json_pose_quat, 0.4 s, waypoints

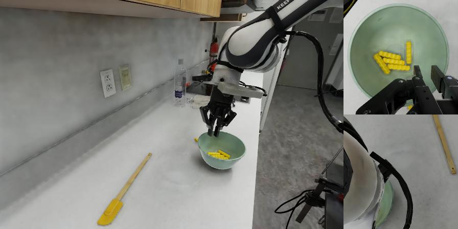R 565 59 121, -5 32 -94, 62 76 23, 21. Camera 362 540 456, 56 -68 -47, -77 -64 1
{"arm": {"position": [0.565, 0.059, 0.121], "rotation": [0.077, -0.318, -0.934, -0.147], "gripper": 0.021}}

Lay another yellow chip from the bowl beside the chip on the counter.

{"arm": {"position": [0.535, 0.077, 0.056], "rotation": [0.039, -0.325, -0.934, -0.143], "gripper": 0.020}}
